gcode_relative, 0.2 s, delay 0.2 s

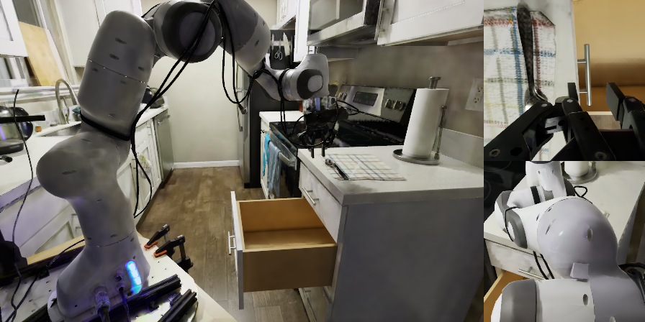R 670 -214 75, 12 -8 -99, -64 76 -14, 34. Camera -139 -565 362, 69 63 -35, 67 -74 -2

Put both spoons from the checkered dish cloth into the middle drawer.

G91 G1 X5.3 Y-5.8 Z-0.6 A-0.2 B-0.1 C0.0 S34.0
